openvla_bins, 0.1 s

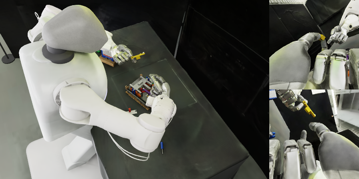R 93 -75 1348, -63 -73 27, -38 -2 -93, 18, tips -47 -82 196, -43 -106 195, -27 -77 97, -8 -80 92, 11 -86 81. L -10 -179 1388, 50 25 -83, 29 86 43, 9, tips -43 84 191, -45 102 191, -27 78 98, -5 79 94, 13 85 84. Camera 1223, 1 -61 -80

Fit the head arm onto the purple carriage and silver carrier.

122 124 129 138 114 142 56 128 128 128 128 128 128 128 128 128 128 128 128 128 128 128 134 139 121 110 125 130 0 128 128 128 128 128 128 128 128 128 128 128 128 128 128 128
